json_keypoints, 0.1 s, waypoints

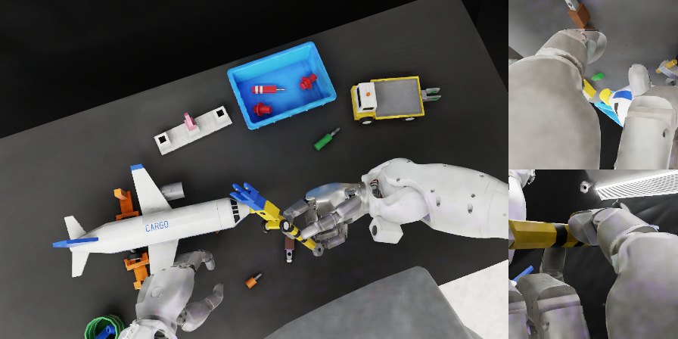R 285 -29 189, -40 75 52, -28 -64 71, 11, tips -38 -89 191, -36 -107 192, -19 -80 96, 0 -82 92, 20 -87 81. L 269 133 98, -6 -54 -84, 99 6 -11, 28, tips -43 82 196, -41 117 196, -17 78 100, 1 80 93, 21 83 84. Camera 256 60 998, 19 -7 -98, -35 -94 0
{"right": {"points": [333.2, -119.2, 126.8, 289.6, -18.8, 178.4, 280.9, -38.7, 200.4], "thumb": [-37.9, -89.4, 191.0], "index": [-35.8, -107.0, 191.6], "middle": [-19.2, -79.8, 96.3], "ring": [0.2, -82.1, 92.4], "little": [20.0, -87.4, 80.9]}, "left": {"points": [276.0, 198.0, 198.6, 293.1, 134.6, 95.3, 245.4, 131.5, 100.4], "thumb": [-43.5, 81.8, 195.7], "index": [-40.6, 116.6, 196.2], "middle": [-16.8, 78.4, 100.1], "ring": [1.1, 79.7, 92.8], "little": [20.9, 82.5, 84.4]}}

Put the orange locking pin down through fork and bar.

{"right": {"points": [333.8, -119.1, 127.0, 288.5, -22.3, 182.5, 282.8, -35.2, 196.7], "thumb": [-38.1, -89.1, 191.2], "index": [-35.7, -106.8, 191.5], "little": [20.0, -87.5, 80.8]}, "left": {"points": [225.2, 156.9, 131.4, 258.5, 87.6, 35.8, 207.8, 80.5, 37.0], "thumb": [-43.1, 82.5, 195.4], "index": [-40.4, 116.1, 196.0], "middle": [-16.7, 78.4, 100.2]}}
